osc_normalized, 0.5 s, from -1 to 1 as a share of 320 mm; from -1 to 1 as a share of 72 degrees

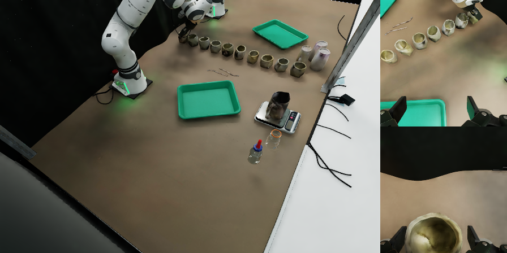R -31 43 51, -61 -1 -79, -1 100 0, 90. L 383 385 362, -25 -43 -87, -87 50 0, 90. Camera 853 -1139 865, -37 48 -79, 84 54 -6

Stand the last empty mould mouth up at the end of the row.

[0.170, -0.039, 0.210, -0.168, -0.032, -0.009, -1.00, 0.000, 0.000, 0.000, 0.000, 0.000, 0.000, -1.00]
